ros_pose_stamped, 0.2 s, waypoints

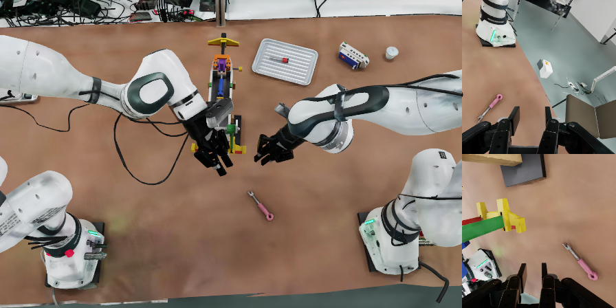R 200 -100 181, -17 60 -78, -22 -79 -57, 25. L 118 17 318, -65 -47 -60, -76 43 49, 40. Camera -271 20 1221, 43 -2 -90, -4 -100 0
right_pose: {position: {x: 0.1998, y: -0.0998, z: 0.1815}, orientation: {x: -0.940, y: 0.078, z: 0.114, w: 0.312}}
right_gripper: {position: 0.0253}
left_pose: {position: {x: 0.1182, y: 0.0167, z: 0.3178}, orientation: {x: 0.532, y: -0.719, z: -0.007, w: 0.448}}
left_gripper: {position: 0.0403}

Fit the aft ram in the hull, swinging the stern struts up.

right_pose: {position: {x: 0.2206, y: -0.0903, z: 0.2026}, orientation: {x: -0.895, y: 0.148, z: 0.146, w: 0.394}}
right_gripper: {position: 0.0257}
left_pose: {position: {x: 0.1203, y: -0.0087, z: 0.2783}, orientation: {x: 0.501, y: -0.799, z: -0.014, w: 0.333}}
left_gripper: {position: 0.0411}
